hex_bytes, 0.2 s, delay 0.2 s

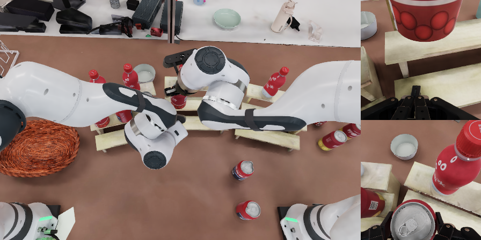R 31 694 466, -17 90 39, 92 1 40, 66. L 9 866 414, 15 70 70, 98 0 -21, 0. Camera 938, 5 90 44, 100 -5 0

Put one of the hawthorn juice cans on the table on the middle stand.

7E881686A800800800B417FC809800800800800FFE
